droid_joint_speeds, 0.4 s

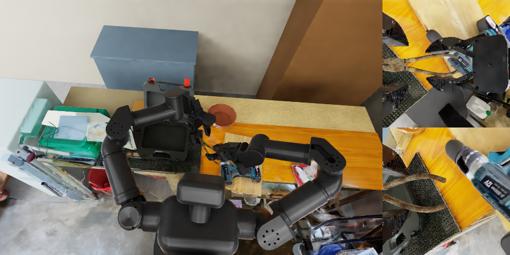R joints -131 -52 131 -134 62 -29 23, 386 -63 159, 37 45 -81, -78 63 0, 52. L joints 69 152 76 -91 41 16 -75, 430 -12 220, -26 -32 -91, -77 64 -1, 60. Camera -128 35 1239, 52 2 -85, 7 -100 2

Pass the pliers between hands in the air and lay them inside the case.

[0.00, 0.00, 0.00, 0.00, 0.00, 0.00, 0.00, 0.90, 0.05, 0.02, -0.03, -0.05, -0.01, 0.03, 0.09, 0.43]
